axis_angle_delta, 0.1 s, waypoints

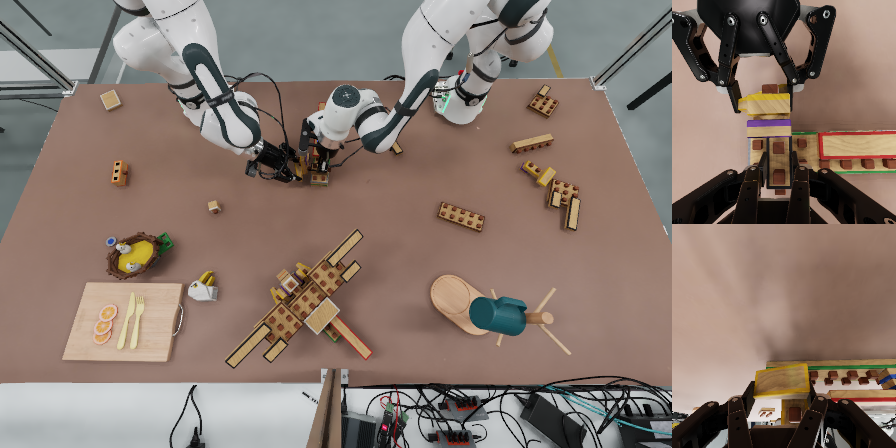R 299 -119 58, 6 71 -70, -100 8 0, 64. L 285 -46 64, -2 -26 -97, -100 9 -1, 32. Camera 827 28 939, -34 -2 -94, 0 100 -2

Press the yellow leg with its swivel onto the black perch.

right position: -0.2 0.1 -0.2; rotation: -0.53 0.39 0.76 0.8; gripper: 2.3
left position: 0.0 0.0 0.0; rotation: 0.32 0.77 0.55 0.4; gripper: 0.0
